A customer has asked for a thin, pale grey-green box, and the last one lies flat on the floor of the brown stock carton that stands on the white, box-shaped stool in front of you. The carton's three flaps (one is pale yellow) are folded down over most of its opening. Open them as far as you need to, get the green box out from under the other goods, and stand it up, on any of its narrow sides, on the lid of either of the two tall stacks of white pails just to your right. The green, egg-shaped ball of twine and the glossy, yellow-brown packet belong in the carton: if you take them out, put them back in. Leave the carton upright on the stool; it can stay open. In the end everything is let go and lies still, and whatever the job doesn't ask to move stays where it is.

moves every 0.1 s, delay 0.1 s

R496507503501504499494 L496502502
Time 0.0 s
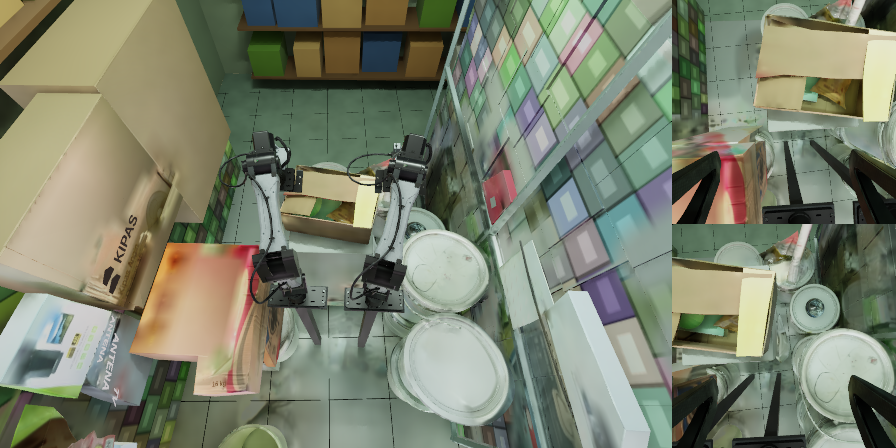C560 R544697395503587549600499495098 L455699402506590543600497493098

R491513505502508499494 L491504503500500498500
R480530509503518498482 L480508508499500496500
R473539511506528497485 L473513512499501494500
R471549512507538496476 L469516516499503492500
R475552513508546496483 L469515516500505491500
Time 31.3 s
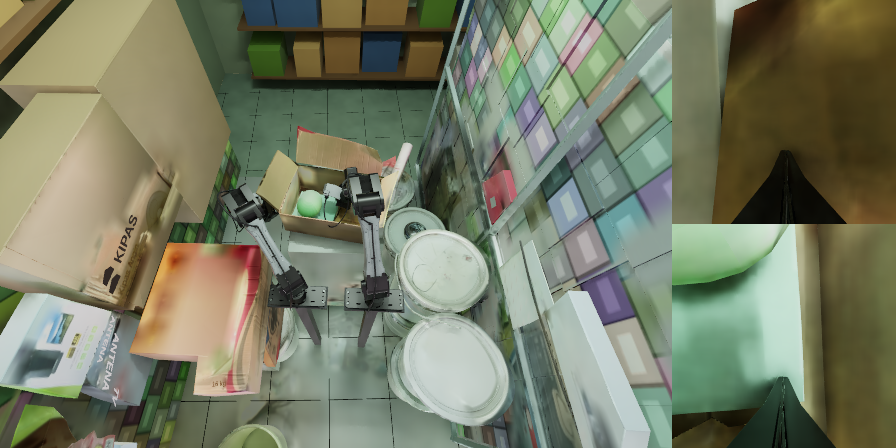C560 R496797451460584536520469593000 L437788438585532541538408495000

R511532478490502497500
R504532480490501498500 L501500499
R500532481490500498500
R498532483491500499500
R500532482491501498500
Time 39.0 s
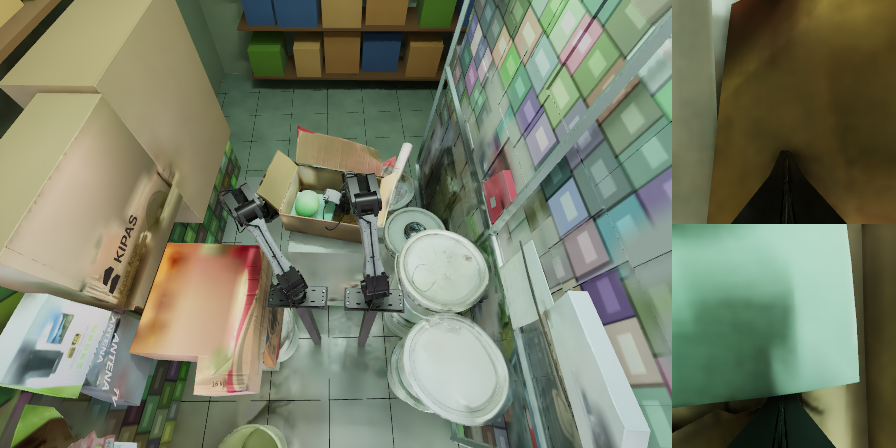C560 R497805447467590528523479595000 L439788437585532542538408495000

R503498496 L498499501
R506499496 L498499501
R507499496 L498499501
R509500495 L498499501
R509500496 L498500501
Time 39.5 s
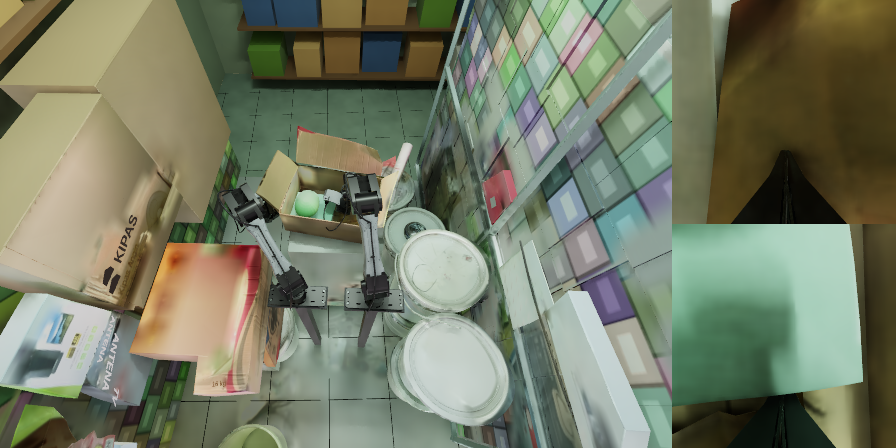C560 R497805447464589529523479595000 L439788437585532541538408495000

R509500496 L498500502
R509500497 L498501502
R509500497 L498501501
R509499497 L499502500
R509499497 L499503499
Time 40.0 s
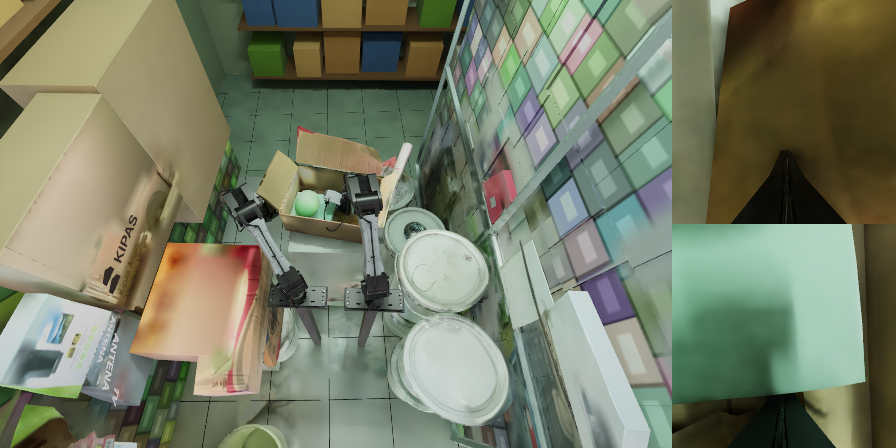C560 R497805446463588529522478595000 L438787438585532541538408494000

R508499499 L500502500
R507498499 L500503499
R507498499 L500503499
R506498499 L500503499
R505498501 L501503499
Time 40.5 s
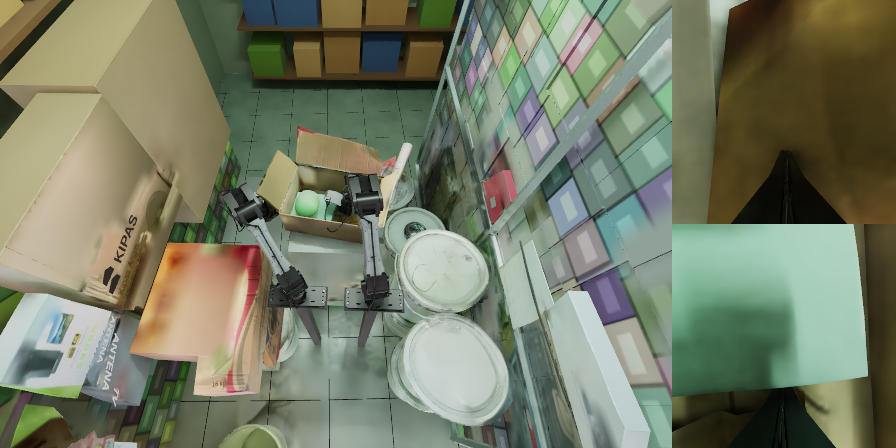C560 R498806446462588529522478595000 L438787438585532542538408493000

R503498502 L501503499
R502497503 L501503499
R501497503 L501503499
R500497503 L501503499
R499497503 L500503499
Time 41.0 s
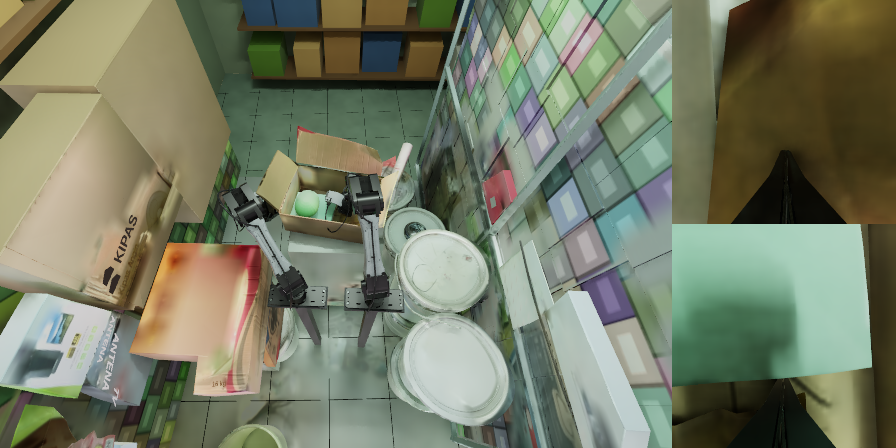C560 R499806445464589528523479595000 L438787438585532542538408493000

R499497503 L501503499
R499497503 L501503499
R499497503 L501503499
R499497503 L500502499
R499497503 L500502499
R499497503
R499497503
R499497503
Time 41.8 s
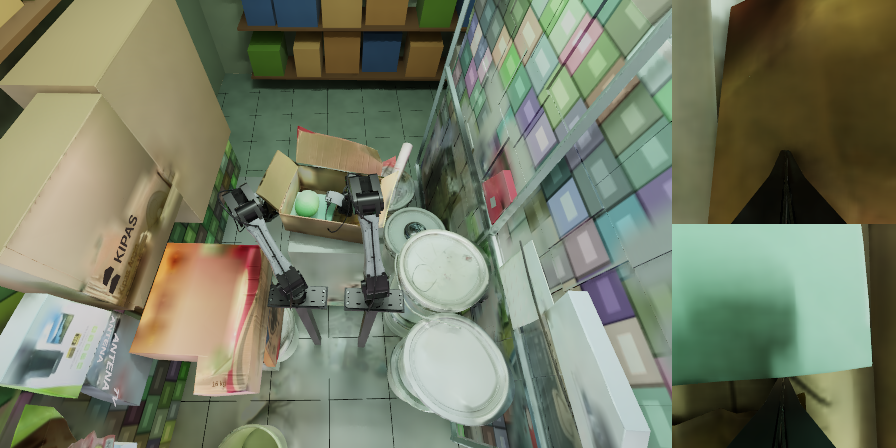C560 R499806445464589529523479595000 L438788438585532541538408494000

R499497503
R497497497499499504521
R495497492496498507521
R494498486494497510535
R491502480491496512522
R489504475490496514531
R487504476490495514522
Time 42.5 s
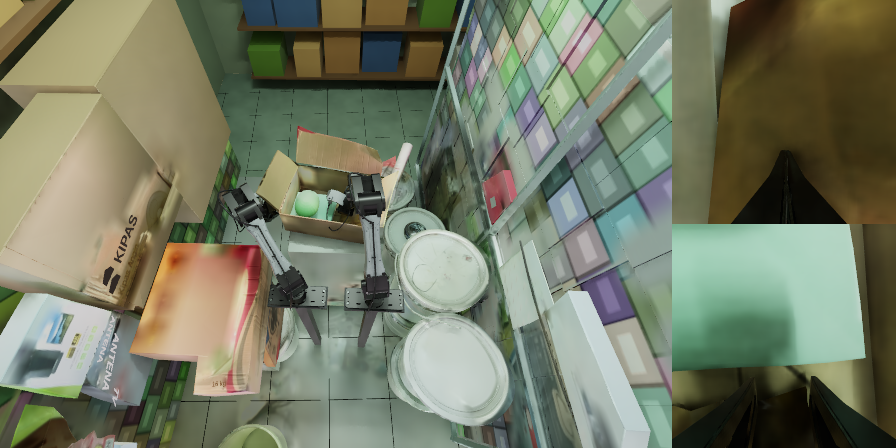C560 R499804444459588525524484596046 L438788438585532541538408494000

R488504477491495513521
R489505480493495512511
R485505486495496509506 L501500500
R481505489496496507500 L502500499
R478506490497496506500 L502500499
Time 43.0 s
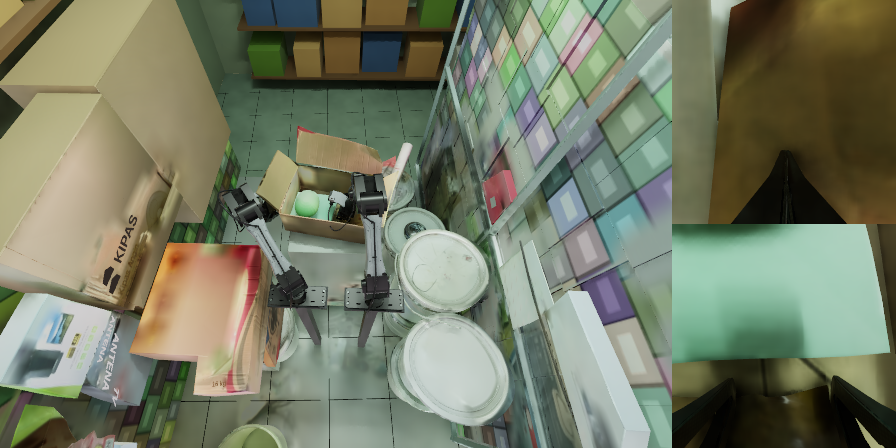C560 R498804440452586519525492597072 L438788438585532541538408494000

R479506491497496506500 L502500499
R478506491497496506500 L502500499
R475506491497496506500 L502500499
R473506492497496506500 L503500498
R471506492497496506500 L504500498
R474506493497496506500 L504499497
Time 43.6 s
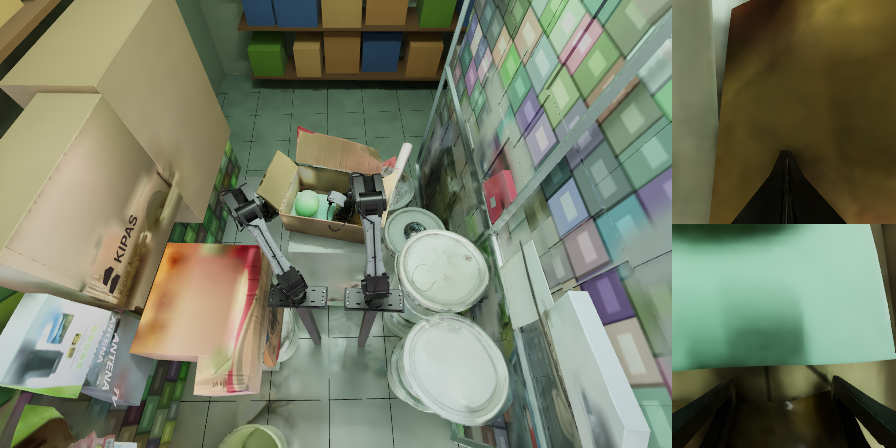C560 R497804439452586519525493597072 L438788438585532542538408494000

R477506494497496506500 L503498499
R479506495497497506500 L502497500
R480505496498497506500 L502497500
R480504497499496507500 L502497500
R479503497499496507500 L502496500
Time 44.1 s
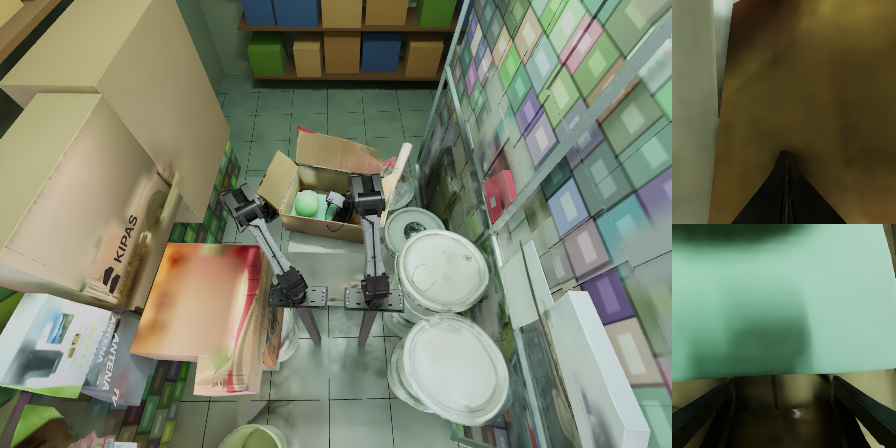C560 R496805438452586517525495597072 L439789437585532542538408495000

R481501498499496506500 L501496500
R485497502500497506500 L501496500
R487496502501498505500 L501496500
R490496501501498504500 L501496500
R493497500500498503500 L501496500
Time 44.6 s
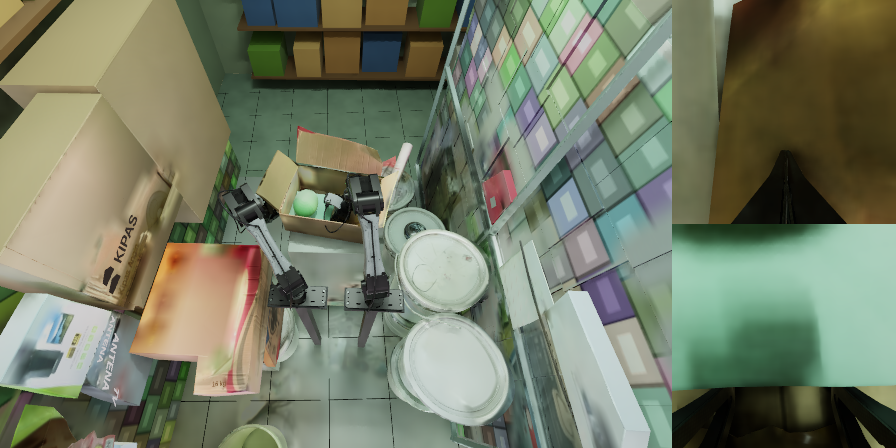C560 R493806438450585515523497597073 L439789437585532542538408495000

R493497500500499503500 L501497500
R493496500501499503500 L501497500
R494497500501499503500 L501498501
R494497500 L501498501
R494497500 L501498501
R494497500 L501498501
R494497500 L501498501
R495497500 L501498501
R494497500 L501498501
R494497500 L501498501
R495497500 L501498501
R495497500
R495497499
R495497500
R490495501500496502500 L503499500
R484494502500494502500 L505499500
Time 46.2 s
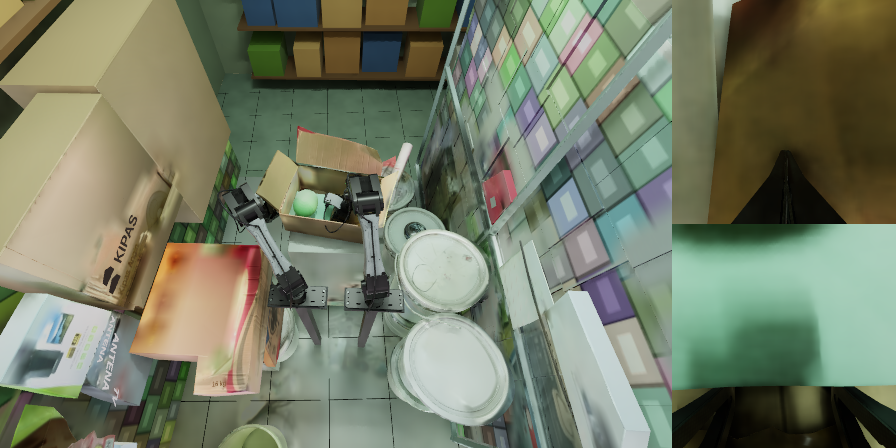C560 R492806438449585515523497597073 L439788437585533542539408495000

R485488503504492502500 L507499499
R485483503508490503500 L508499499
R486480503514490503500 L508500499
R486476504520490503500 L507500500498500497500
R486474503524490502500 L507501500498500497500
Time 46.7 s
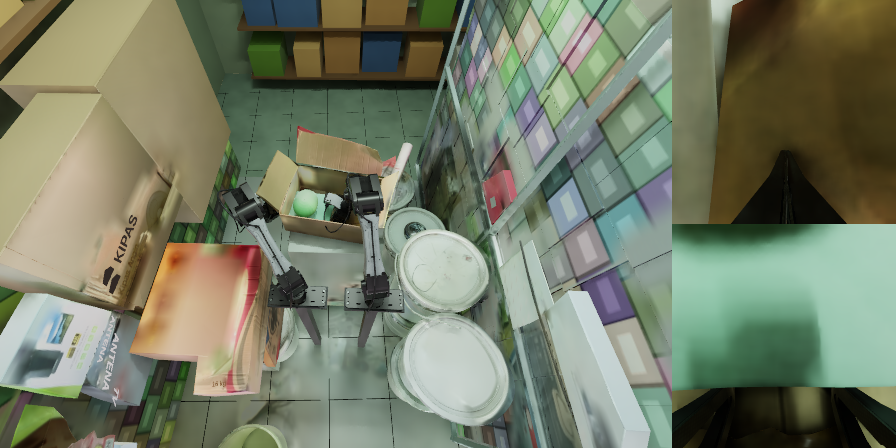C560 R492806438449584517523494597073 L439788437584534542541409493000

R486473503526490500500 L507501501499500497500
R486474504526490499500 L507502501499500497500
R487475505525491497500 L507502500499500497500
R485477505521495497500 L507502500499500497500
R484478505518498498500 L507502500499500497500
